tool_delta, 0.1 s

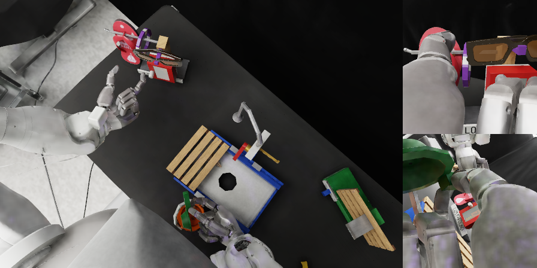R -30 864 -23, -92 -21 33, 5 -90 -43, 11, tips -38 -89 191, -36 -106 191, -19 -80 96, 0 -82 92, 20 -87 81. L -203 802 350, 35 -44 83, 77 63 1, 69, tips -52 63 200, -51 142 200, -17 78 100, 1 80 93, 21 83 84. Camera 998, 0 98 21, 100 0 0

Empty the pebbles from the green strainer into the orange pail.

R499500497499496501489t500500500i500500500l500500500 L500500500500500500502t500501500i500500500r500500500
